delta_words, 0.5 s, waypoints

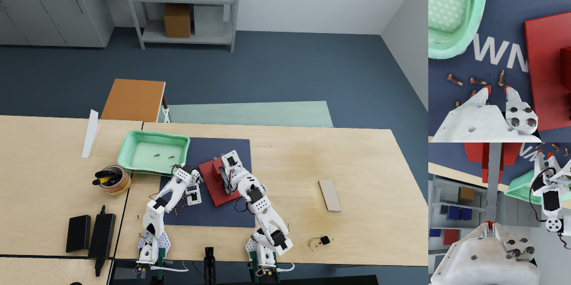R 52 671 304, -42 53 74, -86 2 -51, 0. L -63 831 311, 1 100 4, 98 -2 21, 20. Camera 871, 2 85 52, 100 -2 0

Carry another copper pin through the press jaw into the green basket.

R right 0 tipaway 0 L right 5 down 18 near 3 tipnear 2 cw 5 tipleft 1 open 1
